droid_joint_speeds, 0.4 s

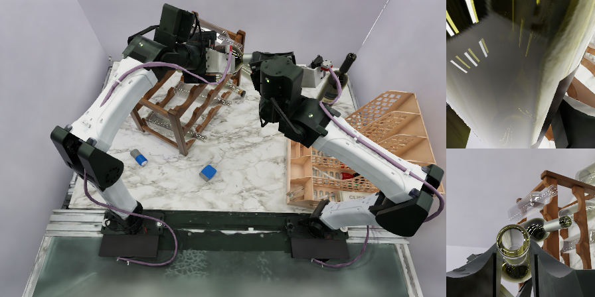R joints 52 77 81 -14 58 76, 339 -74 412, 99 -11 -10, -13 -36 -92, 29. L joints -29 98 110 -50 10 68, 416 80 332, 60 -53 -61, -72 -1 -70, 73. Camera -146 20 843, 47 -1 -88, 2 -100 2

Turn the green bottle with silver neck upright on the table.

[-0.44, -0.05, 0.55, -0.66, -0.65, -0.70, 1.00, -0.44, -0.04, -0.42, 0.79, -0.38, -0.85, 0.63]
